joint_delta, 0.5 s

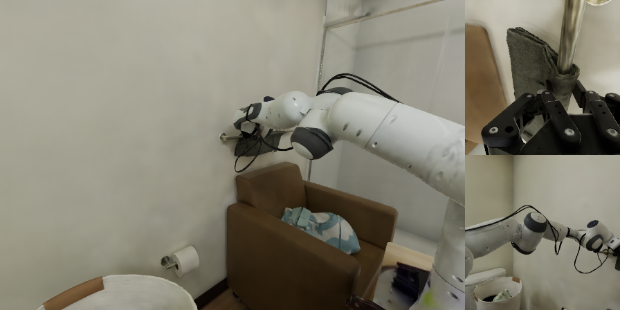R joints -1 67 -48 -53 66 160 54, 862 -428 285, 71 -42 -56, 59 -7 81, 33. Camera 131 530 458, 64 -73 -24, -75 -66 1

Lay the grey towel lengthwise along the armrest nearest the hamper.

R496506454531441410563467
